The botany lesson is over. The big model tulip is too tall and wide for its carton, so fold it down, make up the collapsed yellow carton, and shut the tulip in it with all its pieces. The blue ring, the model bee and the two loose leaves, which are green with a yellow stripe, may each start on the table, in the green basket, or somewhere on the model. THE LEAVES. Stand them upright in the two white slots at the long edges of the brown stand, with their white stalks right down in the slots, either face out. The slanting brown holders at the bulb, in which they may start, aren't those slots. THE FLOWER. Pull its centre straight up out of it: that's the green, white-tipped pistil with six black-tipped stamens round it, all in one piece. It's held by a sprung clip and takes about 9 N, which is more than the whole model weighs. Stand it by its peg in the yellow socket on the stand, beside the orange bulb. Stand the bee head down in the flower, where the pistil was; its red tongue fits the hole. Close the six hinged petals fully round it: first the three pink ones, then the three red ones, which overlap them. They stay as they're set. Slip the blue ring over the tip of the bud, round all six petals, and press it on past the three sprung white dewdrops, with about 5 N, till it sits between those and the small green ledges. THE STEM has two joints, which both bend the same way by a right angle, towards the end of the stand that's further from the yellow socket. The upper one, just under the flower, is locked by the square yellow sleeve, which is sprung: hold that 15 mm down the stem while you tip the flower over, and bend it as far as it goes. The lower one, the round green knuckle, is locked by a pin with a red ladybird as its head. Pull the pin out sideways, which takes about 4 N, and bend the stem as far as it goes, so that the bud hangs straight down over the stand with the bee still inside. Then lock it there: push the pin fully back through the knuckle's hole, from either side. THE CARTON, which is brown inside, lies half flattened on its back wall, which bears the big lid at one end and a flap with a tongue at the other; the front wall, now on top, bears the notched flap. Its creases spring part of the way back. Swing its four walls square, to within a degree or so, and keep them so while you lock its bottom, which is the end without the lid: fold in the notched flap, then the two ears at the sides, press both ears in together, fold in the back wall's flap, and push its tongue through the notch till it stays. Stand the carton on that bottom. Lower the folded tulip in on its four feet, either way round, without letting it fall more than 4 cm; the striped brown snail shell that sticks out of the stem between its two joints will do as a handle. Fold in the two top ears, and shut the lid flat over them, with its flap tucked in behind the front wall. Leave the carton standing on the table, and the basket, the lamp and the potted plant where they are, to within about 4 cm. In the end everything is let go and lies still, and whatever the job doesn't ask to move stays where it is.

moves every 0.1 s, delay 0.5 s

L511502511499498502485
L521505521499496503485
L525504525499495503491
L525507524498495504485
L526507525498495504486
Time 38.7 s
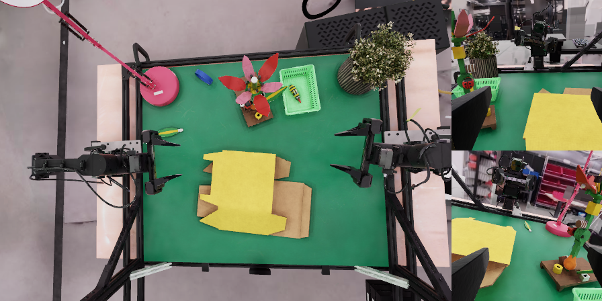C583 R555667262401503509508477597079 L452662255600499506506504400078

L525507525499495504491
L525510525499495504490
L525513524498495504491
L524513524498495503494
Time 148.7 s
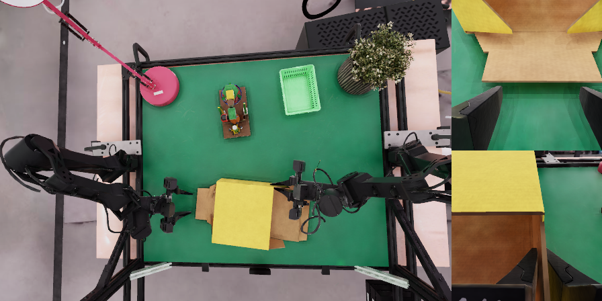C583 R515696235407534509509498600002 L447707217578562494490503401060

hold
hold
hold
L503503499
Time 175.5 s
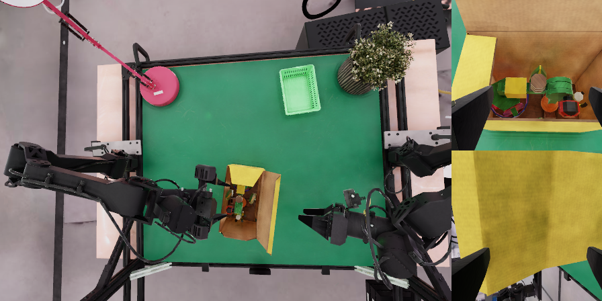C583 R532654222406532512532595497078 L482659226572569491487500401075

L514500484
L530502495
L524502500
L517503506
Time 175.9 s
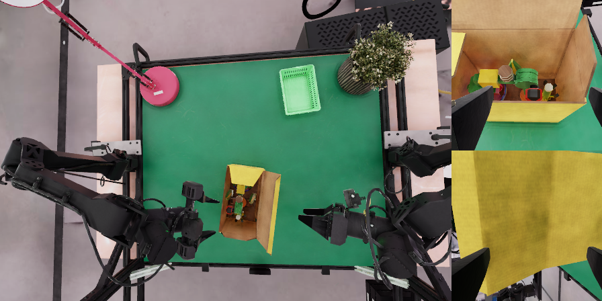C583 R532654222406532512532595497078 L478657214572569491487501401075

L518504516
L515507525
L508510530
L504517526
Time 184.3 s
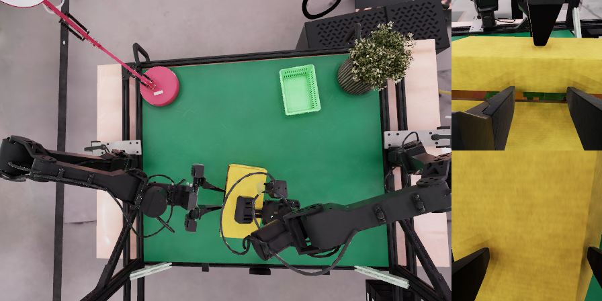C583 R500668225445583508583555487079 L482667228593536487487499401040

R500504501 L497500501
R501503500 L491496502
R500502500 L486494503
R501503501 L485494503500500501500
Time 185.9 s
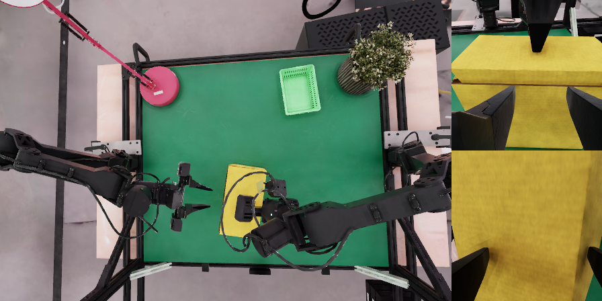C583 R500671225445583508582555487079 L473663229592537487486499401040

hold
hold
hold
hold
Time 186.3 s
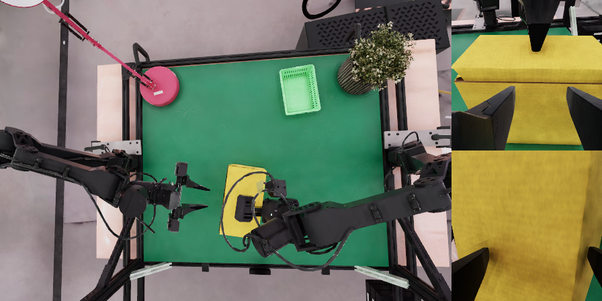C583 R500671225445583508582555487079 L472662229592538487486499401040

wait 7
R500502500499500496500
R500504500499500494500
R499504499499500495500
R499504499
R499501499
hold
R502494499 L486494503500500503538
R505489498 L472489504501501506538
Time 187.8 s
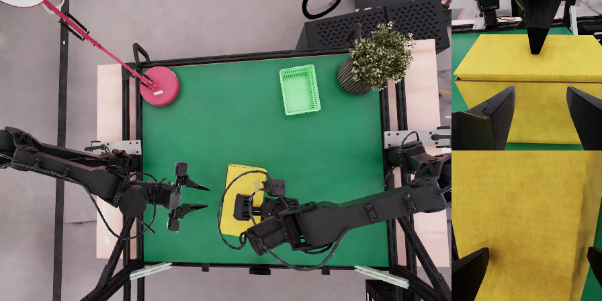C583 R500673226451587508586549487079 L472662229592538487486500401040

R506486499 L467486507501500507527
R509479498 L481491504501500504508
R513477496 L494496501
R520475496
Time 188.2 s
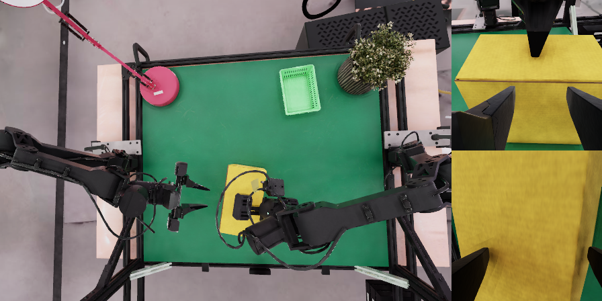C583 R500673226451587507586549487079 L470661229592538487486499401051

R523477495
R522480496
R512488497
R509491498
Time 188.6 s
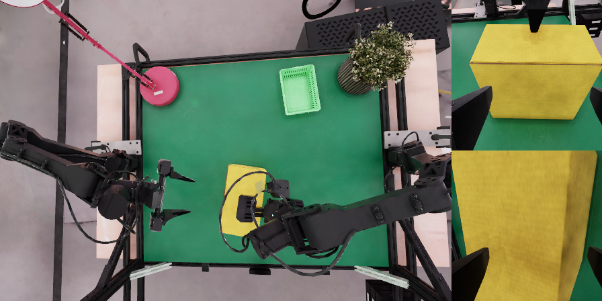C583 R506666225452588507587548487079 L461658231589545487486499401077

R509490498
R510489497
R508490498
R506492499
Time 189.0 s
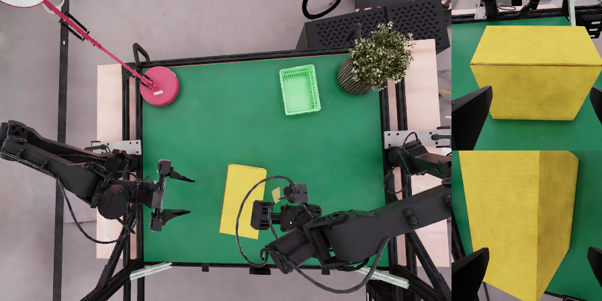C583 R513660224452587507586549487079 L462658231589544487486499401077

R505493499
R504494499
R504494499
R503495499
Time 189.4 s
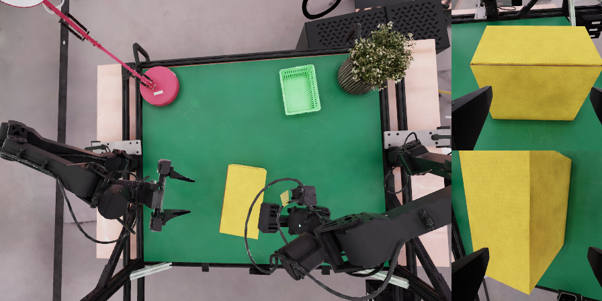C583 R517657223452587507586549487079 L462658231589544487486499401077

R503495499
R503495499
R501496499
R500497499
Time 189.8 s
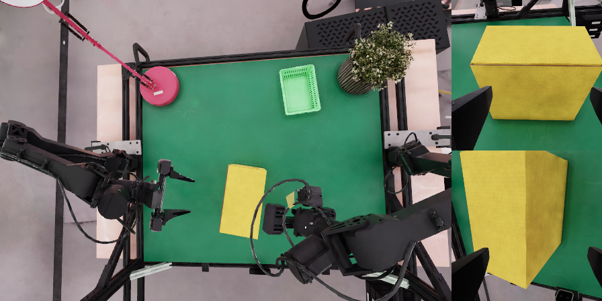C583 R519655223452587507586549487079 L462658231589544487486499401077

hold
R499498499
R499498499
R500497500
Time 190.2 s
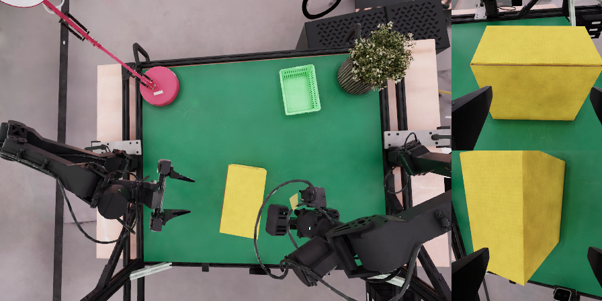C583 R520654223452587507586549487079 L462658231589544487486499401077

hold
hold
hold
hold
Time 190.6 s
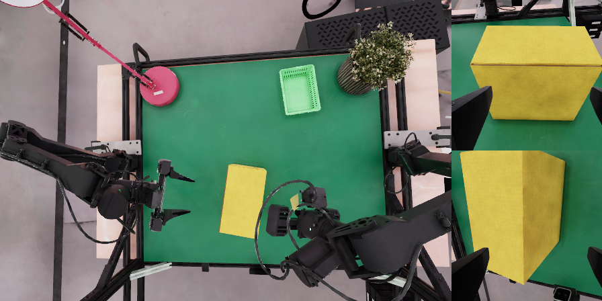C583 R520654223452587507586549487079 L462658231589544487486499401077

hold
hold
hold
hold
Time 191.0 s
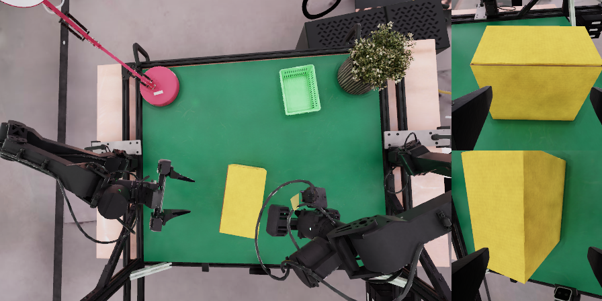C583 R520654223451587507586549487079 L462658231589544487486499401077

hold
hold
hold
hold
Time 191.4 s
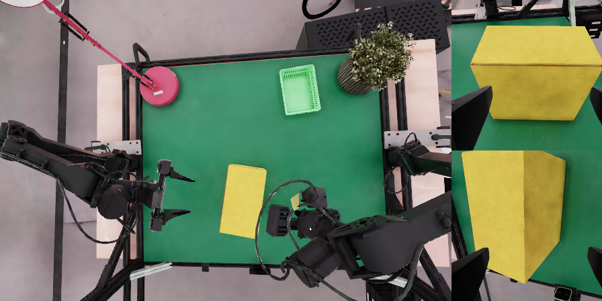C583 R520654223451587507586549487079 L462658231589544487486499401077

done
